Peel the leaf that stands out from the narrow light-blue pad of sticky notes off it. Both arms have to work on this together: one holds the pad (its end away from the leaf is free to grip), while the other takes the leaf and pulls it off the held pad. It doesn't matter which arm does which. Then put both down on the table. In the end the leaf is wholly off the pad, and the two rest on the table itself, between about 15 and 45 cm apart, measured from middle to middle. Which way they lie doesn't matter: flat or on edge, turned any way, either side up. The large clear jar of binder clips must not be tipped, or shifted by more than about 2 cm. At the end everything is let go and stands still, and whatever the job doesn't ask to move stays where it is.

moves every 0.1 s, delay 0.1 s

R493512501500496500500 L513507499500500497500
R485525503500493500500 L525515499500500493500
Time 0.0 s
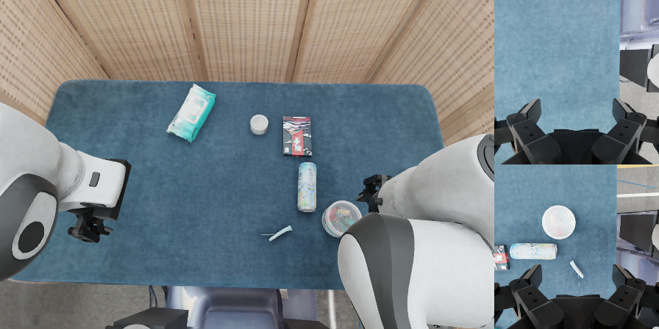C569 R558640274499600502491502400085e548557155 L433641283500600498491498400085e423556166

R478538504500490500500 L537523498500500490500
R473547505499488500500 L544529497499500488500
R472548504498488500500 L543531496499500489500
R472548505498487500500 L543531497498499489500
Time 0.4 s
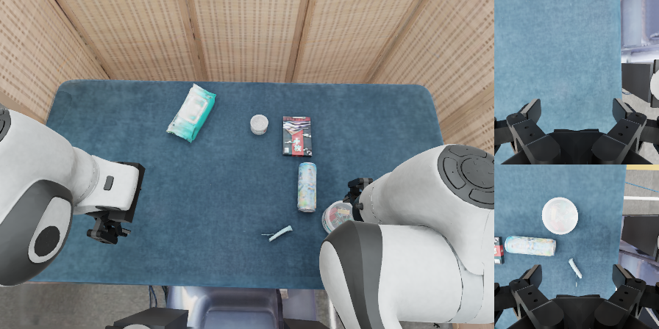C569 R553648275500600502499502400085e550556157 L442645282509600499490500400085e422556167

R472547506499487501500 L543531497498499488500
R472545506499488501500 L541530498498499489500
R472546505499488501500 L541530498499499488500
R471547505499488501500 L542531498499499488500
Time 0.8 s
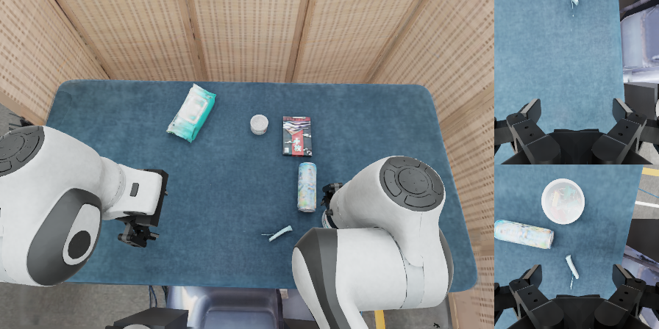C569 R546660277501600502512501401085e551553164 L455652281520598498491500400085e420554171

R472545505498488501500 L540529497499500488500
R472547505498488502500 L540530497499501488500
R472546505498488502500 L539530497499501488500
R473545505498489502500 L536529498498501489500
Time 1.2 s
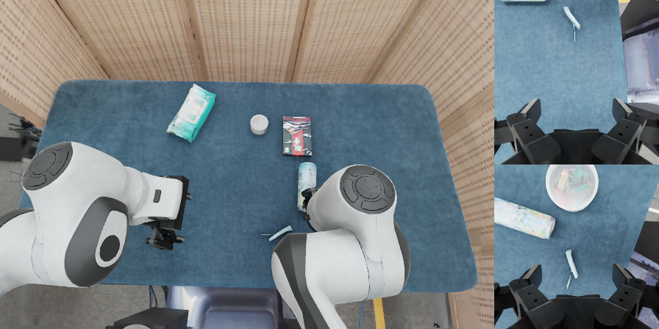C569 R539671278501600501524501403085e551550174 L467659280532595498491501400085e418552176

R479535503498492501500 L525523499498501492500
R482531503498493501500 L521521500499500494500
R484526503499494501500 L518518501499500494500
R485524504499494501500 L518516500500500494500
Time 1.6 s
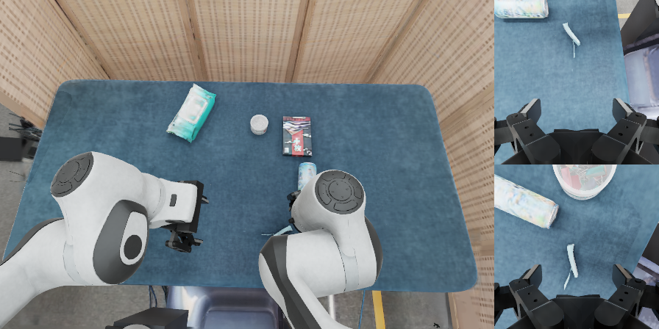C569 R534680279501600500532500405085e550548185 L476665280539592497491500400085e418550183

R486521503499495501500 L515516499499501495500
R487519503499496501500 L513515499499501496500
R488517503499496501500 L510513499500501496500
R489515504500496501500 L509512500500500496500
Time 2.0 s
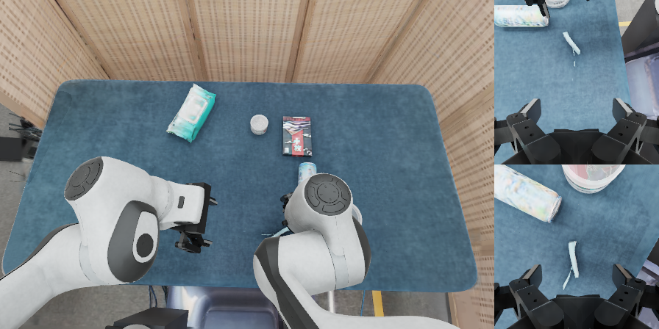C569 R531685279501600500536499407085e549548190 L480667279543590496491500400085e419549187

R489514504500497501500 L508511500500500497500
R489514504499497501500 L508511500500500497500
R490513504499497501500 L507511499
R492511504 L505510499
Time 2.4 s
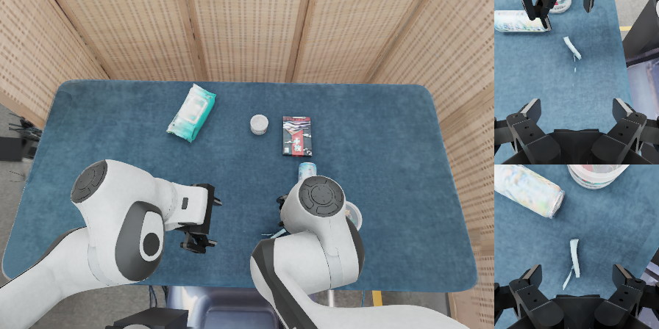C569 R530688279501600500538500408085e548548194 L483669279546589497492500400085e419549190

R493508504 L502508500
R494506503 L500507500
R495505503 L500506500
R495505503 L500506500
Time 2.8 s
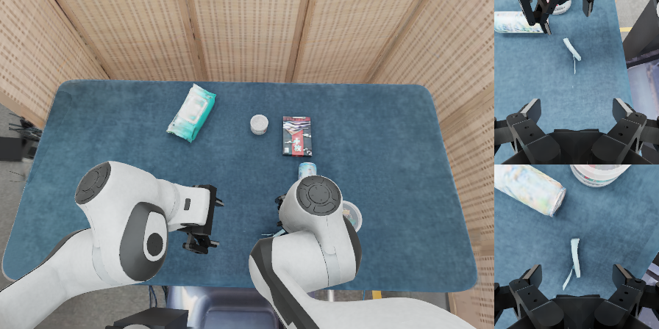C569 R529689279501600500539499408085e548548196 L484670279546589496492500400085e419549191

R495505502 L500506500
R496504501 L500506500
R497503501 L499504500
L500503500
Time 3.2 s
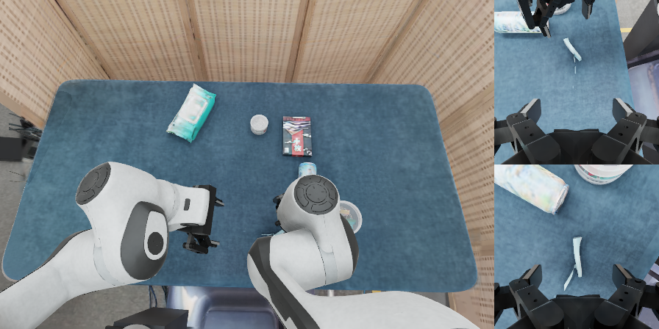C569 R528690280500600499540499408085e548548197 L484671279547588496492501400085e420549192

L500500500
hold
hold
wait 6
R505512501500500500460 L514505500500500500460
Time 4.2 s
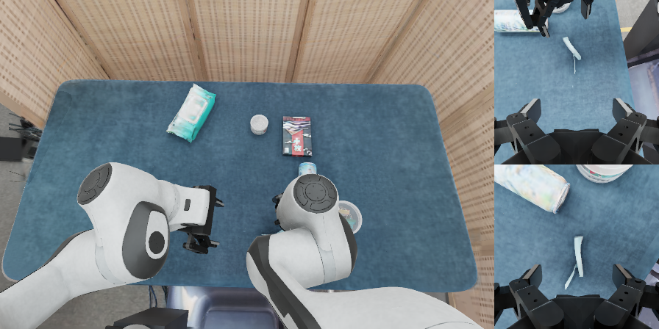C569 R528691280500600499540499408085e547548199 L484672279547588496491500400085e420549193

R509526502500499500460 L527510500500500500460
R510528501500499500464 L529512499500500500460
R512536500499499500474 L532517500499500501467
R511536500499499499484 L530518502499500501477
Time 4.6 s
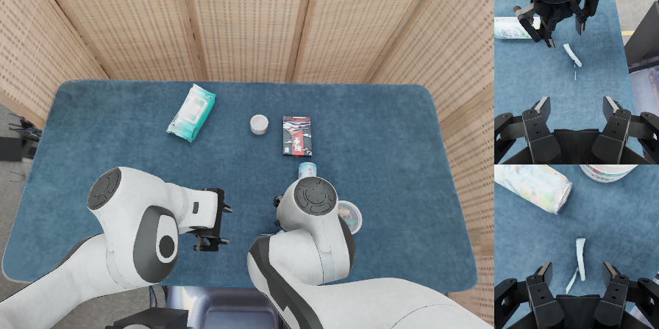C569 R528694281499600500541501409055e547549203 L490672278548588497492501400058e421548195

R510534501499499499494 L528518503499500501486
R509530501 L525517504
R509525501 L521515504
R508520503 L518513504
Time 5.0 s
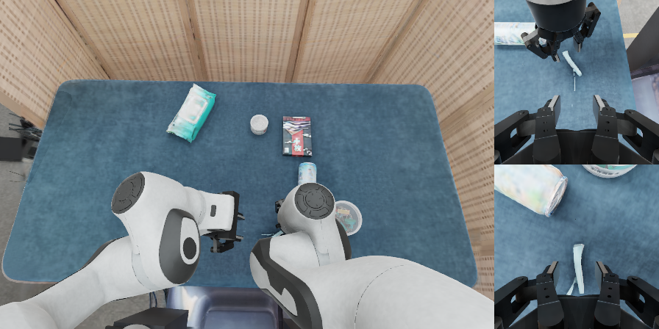C569 R529703280499600500540500409044e546551212 L497676278548588497493501400040e425548200

R507517503 L516511504
R507515504 L514509503
R506514504 L514509503
R506514504 L514509503
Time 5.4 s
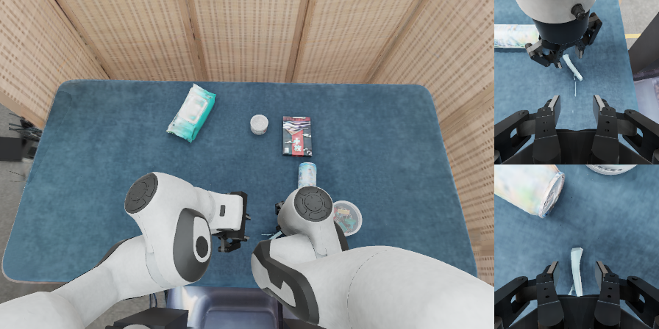C569 R530707280499600499541500409044e545552217 L500678278548588497493500400040e428548204

R506514504 L513509502
R505511504 L511508502
R505509504 L508507502
R504506504 L506506502
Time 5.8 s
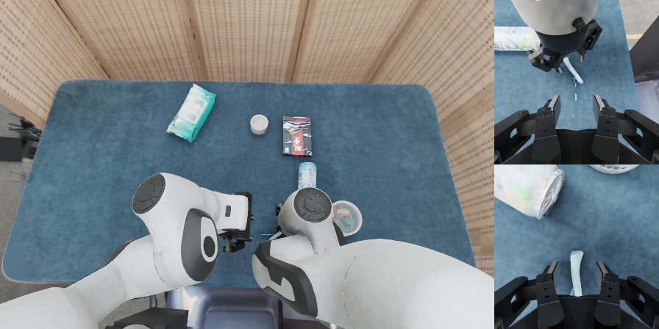C569 R530709280499600499542500409044e545553220 L503679278548588497493500400040e430548205

R505504504 L505505502
R505504504 L505504502
R505504503 L504504502
R504504502 L502503502
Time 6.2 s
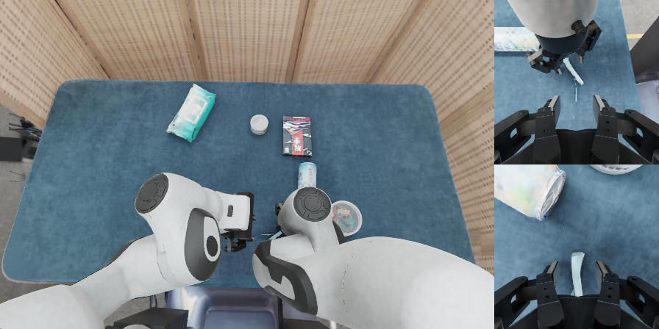C569 R530710281499600499542500409044e545554221 L504679278548588497492500400040e431548206

R502503502 L501502501
R501502501
hold
L498499501
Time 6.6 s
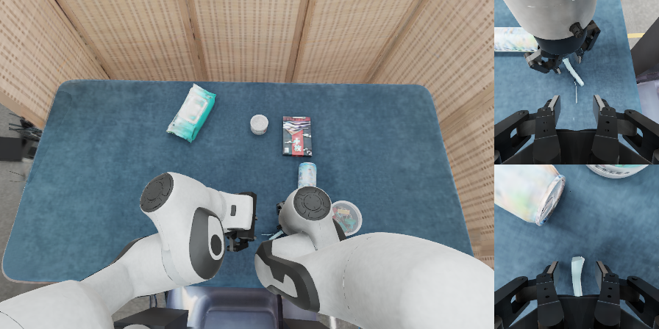C569 R531711281500600499541499409044e545554222 L504680279547588496492500400040e432548207

L498499501
L498499500
hold
hold
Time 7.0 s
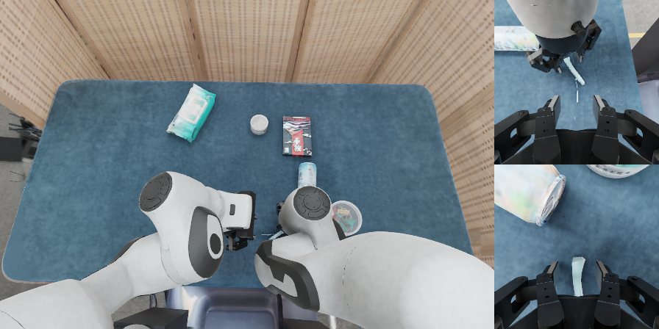C569 R531711281500600499541499409044e545554222 L504680279547588497492500400040e432548208

L500499498
L500499498
R500499499500500500460
R500499499500500500460
R500499499500500500460
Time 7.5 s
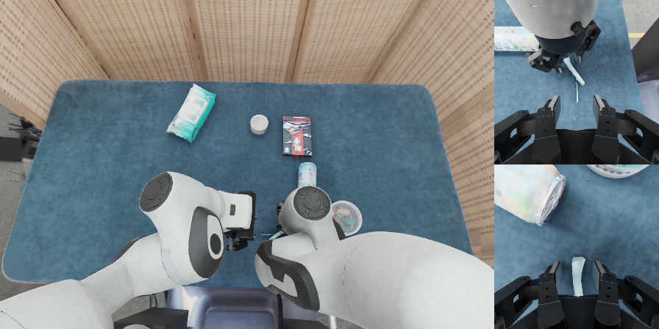C569 R531711281500600499541499409035e545554222 L504680279547588497492500400040e432548207

R500499499500500500470
R500499499500500500480
R500499499500500500488
R500499499500500500488
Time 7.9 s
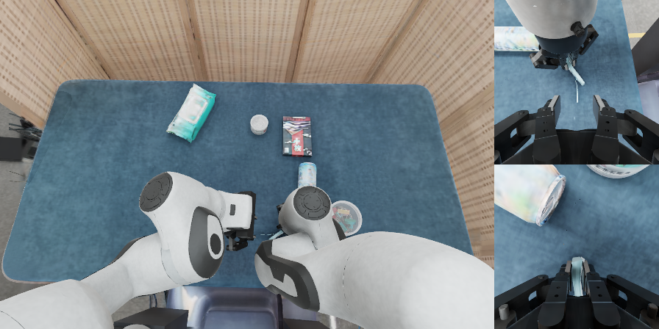C569 R531711281500600499541499409011e545554222 L504680279547588497492500400040e432548207

R500499499500500500488
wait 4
R500482499
R500466499
R500446498
R499432497
R498445496
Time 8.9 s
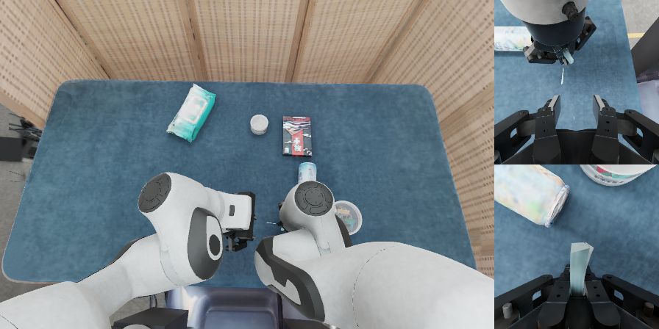C569 R532703282501600499541499409002e546552215 L504680279547588497492500400040e432548207

R498463494
R498484491
R498498490498498502500
R497503491497498502499
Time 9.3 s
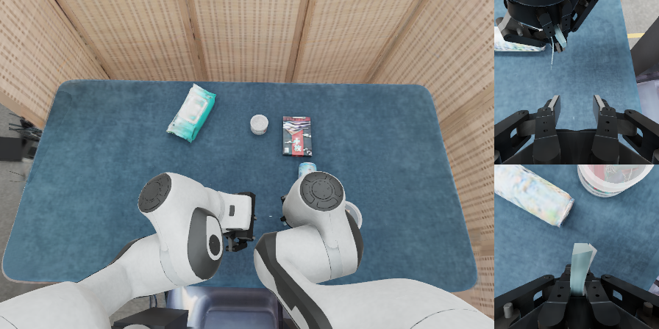C569 R532691283502600502540501409002e548548200 L504680279547588497492500400040e432548207

R497503493497498502498
R497502496
R497501498
hold
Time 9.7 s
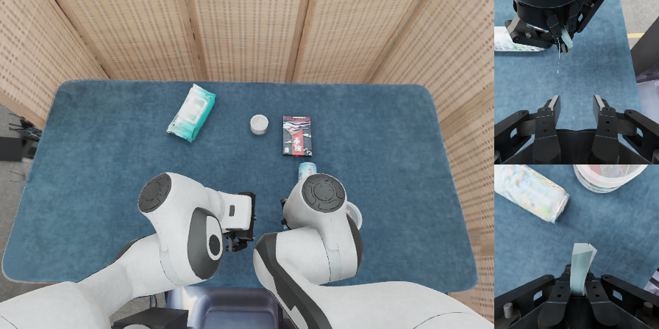C569 R531692281500600499542499409002e548548200 L504680279547588497492500400040e432548207

hold
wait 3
R497514496
R494526491
R492535487
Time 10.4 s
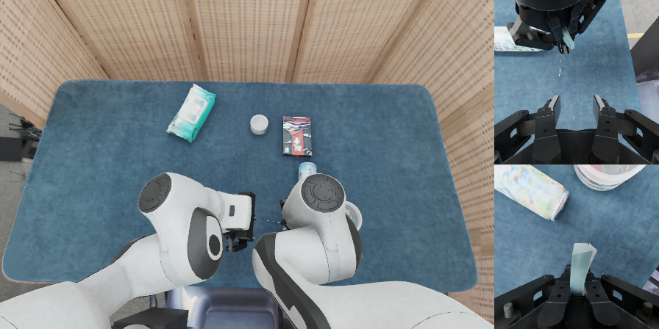C569 R531693280500600499543499410002e548549201 L504680279547588497492500400040e432548207

R493533489
R494531492
R495527496
R495524499502502500498
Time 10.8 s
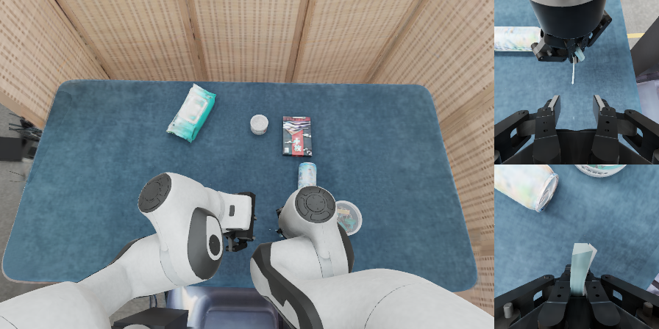C569 R530701277500600497544498410002e546550208 L504680279547588497492500400040e432548207

R495522499502502500498
R496519500
R496515500
R497513501
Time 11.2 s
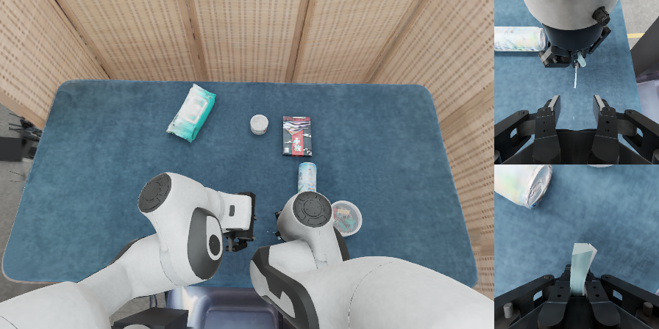C569 R529706276499600497542498409002e545551214 L504680279547588497492500400040e432548207

R497512502
R497512503
R497513503
R498510503
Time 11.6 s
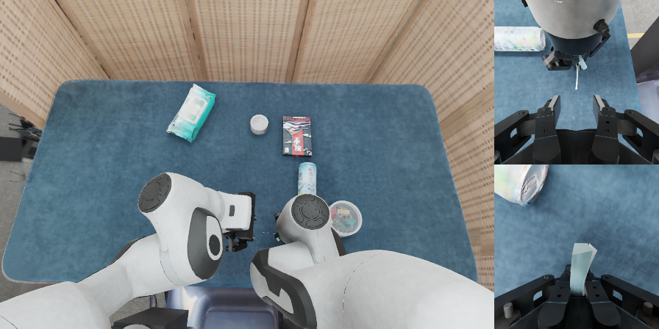C569 R529709275499600497542498409002e545552217 L504680279547588497492500400040e432548207

R498508504
R498505505
R498503506
R499503506
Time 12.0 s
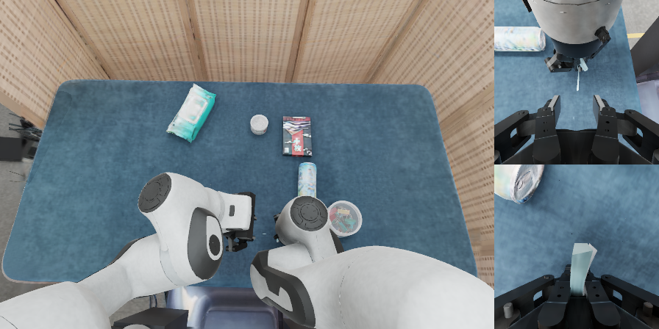C569 R528711275499600497542498409002e545553219 L504680279547588497492500400040e432548207

R499503506
R499503505
R499503503
R499502502
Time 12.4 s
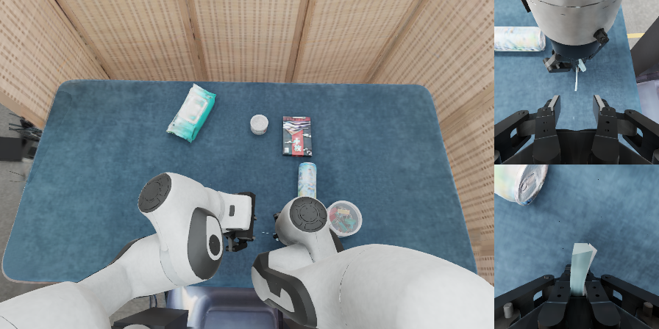C569 R528711276500600499542499409002e545553220 L504680279547588497492500400040e432548207

hold
hold
hold
R499500500500500500517
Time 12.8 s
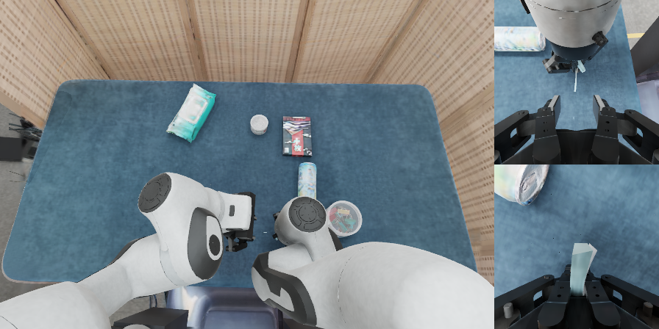C569 R528712276500600499542499409002e545554221 L504680279547588497492500400040e432548207

R499500500500500500517
R500500500500500500515
R500500499500500500505
hold
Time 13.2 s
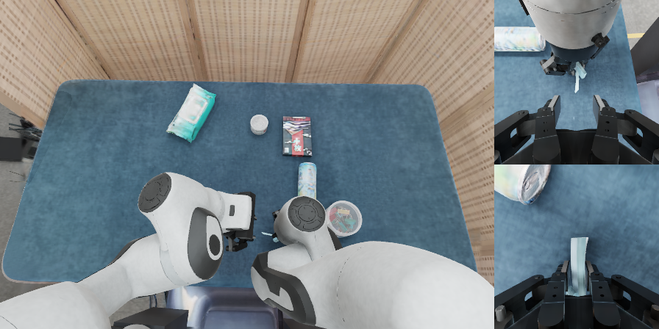C569 R528712276500600499542499409019e544554221 L504680279547588497492500400040e432548207

hold
hold
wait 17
R504499501500501500509 L500501502500501498500
R507498503500502500509 L500501502500502496500
